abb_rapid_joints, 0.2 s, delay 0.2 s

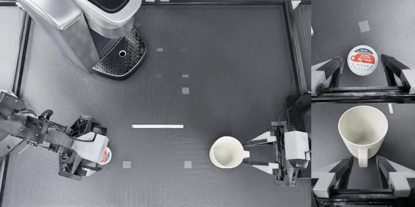R joints 57 -9 80 76 -49 -25, -80 -233 66, 5 81 -58, 100 -5 1, 37. L joints -15 -5 55 1 12 -2, -85 146 51, -12 -46 -88, -97 25 0, 60. Camera -169 0 794, 29 1 -96, 1 -100 0
T_ROB_R: MoveAbsJ [57.3,-9.2,80.0,76.1,-48.6,-24.8], vmax, fine, tool0;
T_ROB_R: g_MoveTo 37.0;
T_ROB_L: MoveAbsJ [-15.3,-4.8,54.7,1.5,11.6,-1.6], vmax, fine, tool0;
T_ROB_L: g_MoveTo 60.0;

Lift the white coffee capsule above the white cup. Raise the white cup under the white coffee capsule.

T_ROB_R: MoveAbsJ [57.2,-10.1,79.7,76.6,-48.4,-24.8], vmax, fine, tool0;
T_ROB_R: g_MoveTo 0.0;
T_ROB_L: MoveAbsJ [-15.2,-4.5,54.9,0.5,11.7,-0.1], vmax, fine, tool0;
T_ROB_L: g_MoveTo 33.0;
